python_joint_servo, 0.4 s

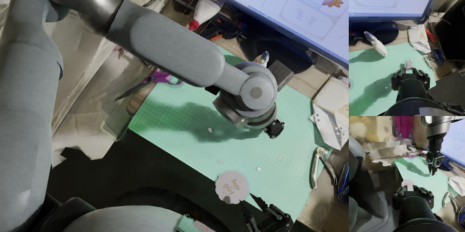R joints -19 17 -87 131 34 -11 17, 210 -70 65, 36 63 -69, 90 -42 8, 24. L joints -3 -57 74 -106 -138 15 -52, 380 -38 54, 16 -30 -94, -26 -93 26, 28. Camera 84 40 1016, 21 13 -97, 53 -85 0
right.servo_j([-0.325, 0.304, -1.520, 2.289, 0.595, -0.193, 0.295])
right.gripper.move(0.024)
left.servo_j([-0.057, -0.997, 1.297, -1.851, -2.416, 0.264, -0.906])
left.gripper.move(0.028)

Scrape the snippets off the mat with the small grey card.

right.servo_j([-0.177, 0.451, -1.504, 2.309, 0.370, -0.426, 0.147])
left.servo_j([-0.038, -0.704, 1.305, -1.896, -2.108, 0.551, -0.399])
left.gripper.move(0.017)
